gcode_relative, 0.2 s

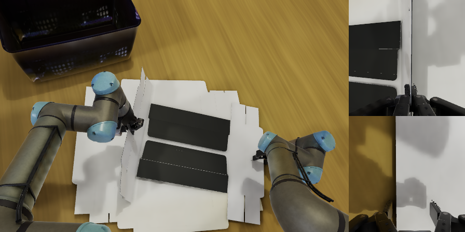R 453 -595 24, 8 35 -93, 21 91 36, 62. L 557 -38 130, -7 -27 -96, 22 94 -27, 3. Camera 136 -5 1114, 43 -18 -88, -8 -98 16

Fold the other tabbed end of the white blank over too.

T1 G91 G1 X-0.1 Y0.2 Z0.4 A0.0 B0.0 C0.0 S62.1
T2 G91 G1 X-1.9 Y-7.3 Z5.0 A2.0 B-0.4 C0.0 S0.0
